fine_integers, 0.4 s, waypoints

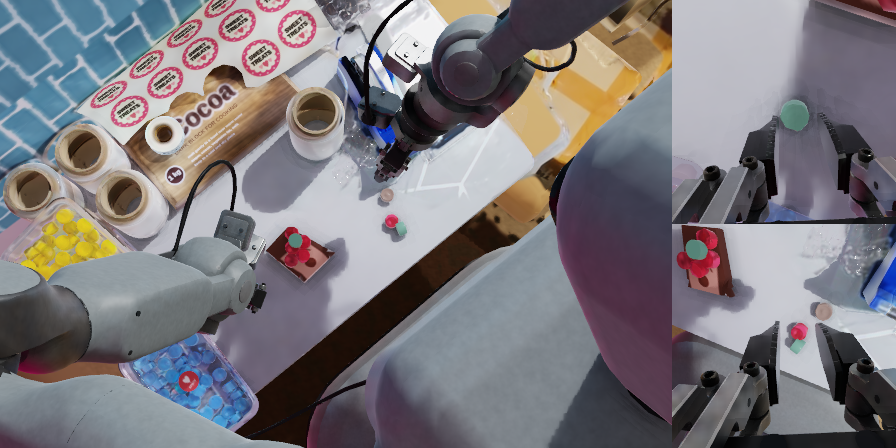R 268 -76 133, 0 31 -95, 30 -91 -30, 26. L 271 187 26, 0 0 -100, -85 -53 0, 25. Camera 101 143 1280, 13 -10 -99, -62 -78 0
26798,-7617,13314,-27967,-4218,-678,2595,27129,18692,2602,-27451,15194,17,2534

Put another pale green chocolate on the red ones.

26800,-7622,13312,-27968,-4241,-687,2687,27318,18676,1497,-27424,15189,-32,2554
